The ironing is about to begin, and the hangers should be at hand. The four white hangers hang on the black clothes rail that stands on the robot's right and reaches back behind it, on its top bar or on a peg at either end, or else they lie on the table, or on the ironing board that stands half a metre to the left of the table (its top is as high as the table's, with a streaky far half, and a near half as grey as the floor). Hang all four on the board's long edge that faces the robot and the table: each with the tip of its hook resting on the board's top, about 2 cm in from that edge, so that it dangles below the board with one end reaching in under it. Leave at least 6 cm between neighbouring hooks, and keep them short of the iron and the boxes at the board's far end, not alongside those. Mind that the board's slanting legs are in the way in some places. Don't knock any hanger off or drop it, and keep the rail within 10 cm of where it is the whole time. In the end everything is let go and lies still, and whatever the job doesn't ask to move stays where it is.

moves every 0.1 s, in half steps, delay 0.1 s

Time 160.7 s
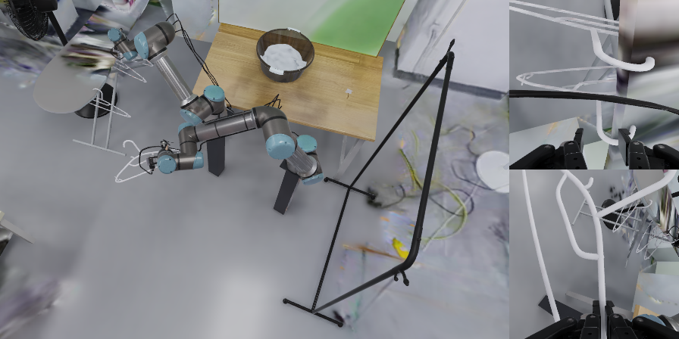C562 R419894487482572567488431571008 L322947720493576564406473521044

R428600717547558520492
R433606728550558523492
R451584678540544519492
R459580667539538517492
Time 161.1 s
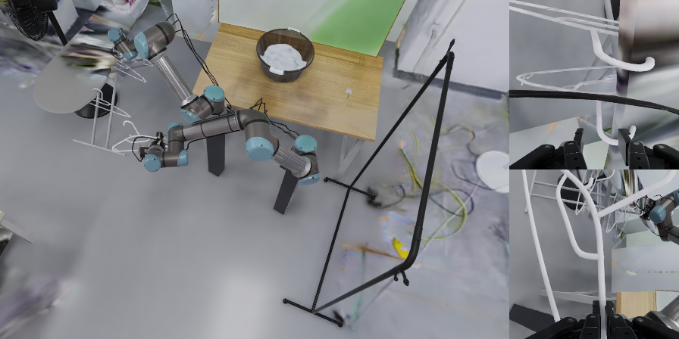C562 R409907516498555584513417554008 L322947720493576564406473521044

R468572648536532516492
R474564632531528514492
R481552604525520510492
R487536570517514508492
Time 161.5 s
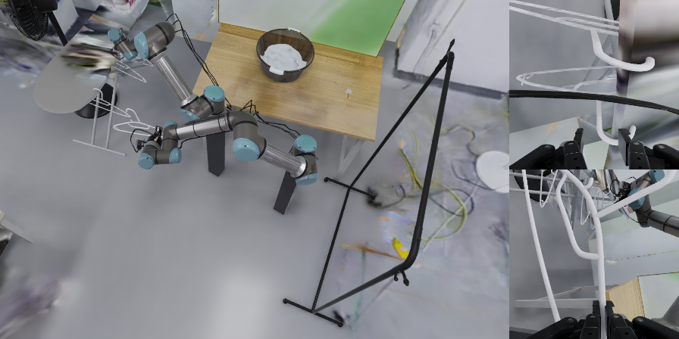C562 R406915532505544590523412542008 L322947720493576564406473521044

R493522541511508504492
R497512521505504502492
R498506510
R498502505
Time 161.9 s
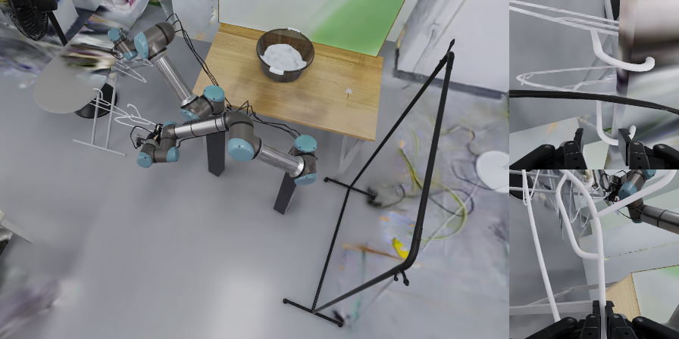C562 R405918538508539592527411536008 L322947720493576564406473521044

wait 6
L498498496
L497494488497502504500
L490486474494504507500
L484474457490508511500
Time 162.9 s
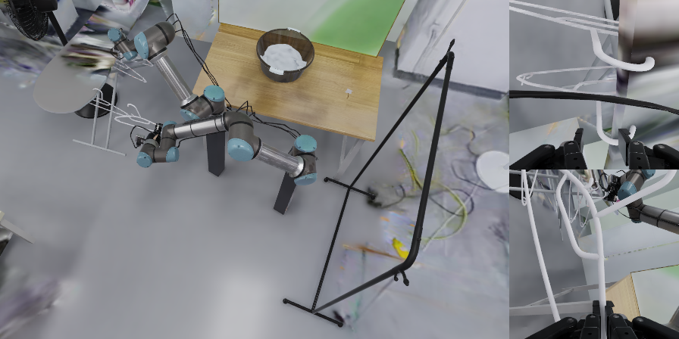C562 R404918539508539592527410535008 L322947720493576564406473521044

L478462435484512518500
L473452415480516523500
L472442394473520528500
L471432372468524531500
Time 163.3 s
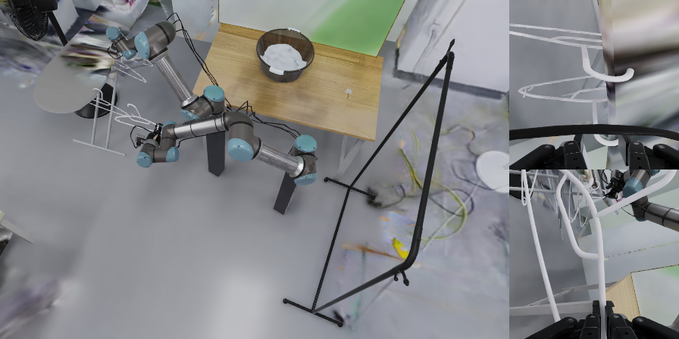C562 R404918539508539592527410535008 L320943713490579560409468527044

L475424353464528532500
L478416331458532533500
L487410312454536533500
L496406294449540533500
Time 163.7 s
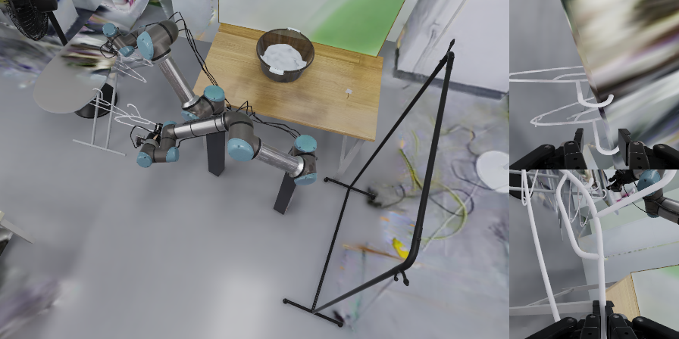C562 R404918539508539592527410535008 L316934697485586549418461542044

L508402277446546532500
L519400263443550529500
L533400250440554524500
L531424307453542518500
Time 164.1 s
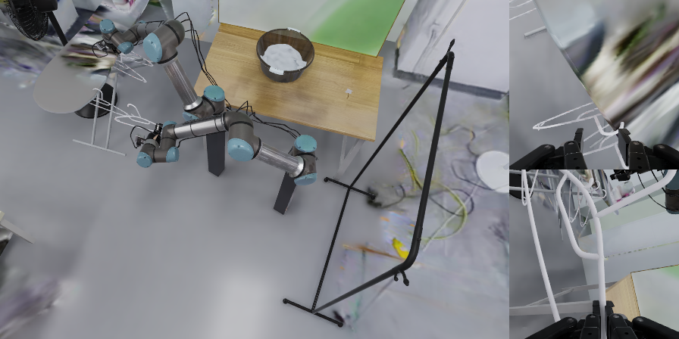C562 R405918539508539592527410535008 L316922671480592533433463564044

L542424299451544514500
L554424291450548510500
L571416266443554507500
L560434313455544503500
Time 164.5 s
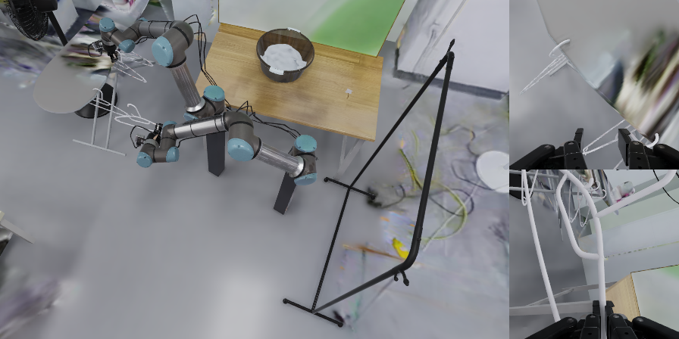C562 R405918539508539592527410535008 L322911642479597515452477585044

L573432302452548501500
L585432294450552497500
L600428276446558494500
L582442322457546494500
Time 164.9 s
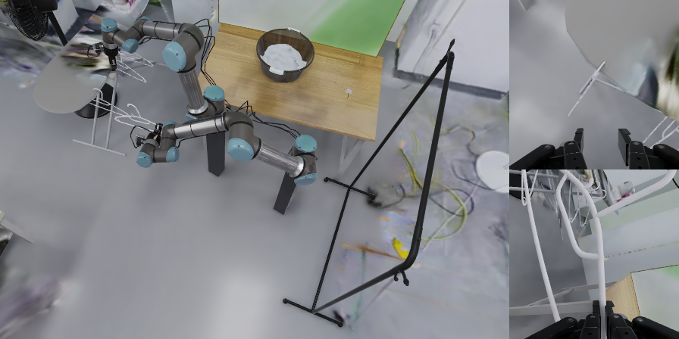C562 R405918539508539592527410535008 L330903621480598501468493595044

L593442317456548490500
L601444315454548486500
L614442305452552483500
L622440299450556479500
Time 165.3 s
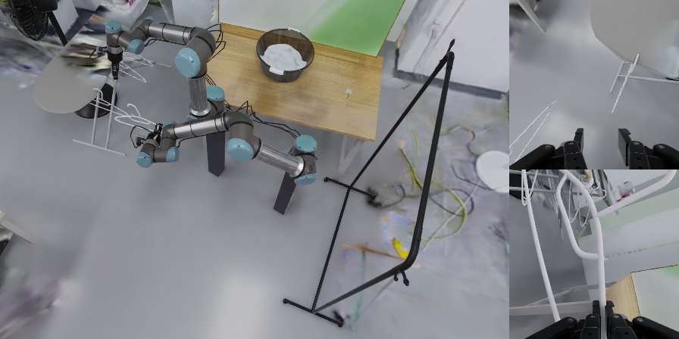C562 R405918539508539592527410535008 L341896598482597486489512599044

L627444305451554476500
L624448318455552475500
L619454334459548475500
L610460353464544475500
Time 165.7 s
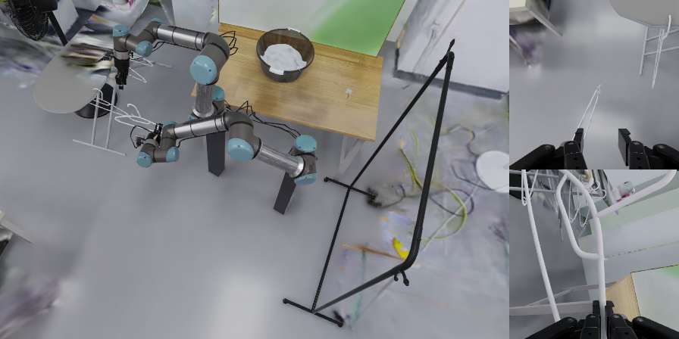C562 R405918539508539592527410535008 L357888572486594468516534593044

L600466374468538475500
L585472394475532479500
L567480418478526482500
L550486441485518487500
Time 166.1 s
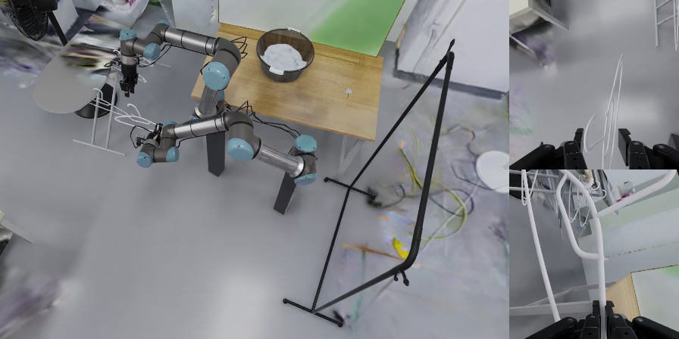C562 R405918539508539592527410535008 L369884558489590459533542584044

L531492463489512492500
L518496478496506495500
L510498489
L506500493
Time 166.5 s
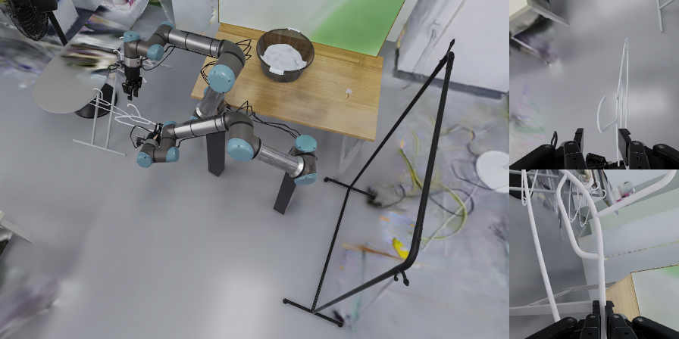C562 R405918539508539592527410535008 L372883554490589456539544581044

L503500496
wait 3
L501508497503498496500
L504524494516496486500
L505542491533494476500
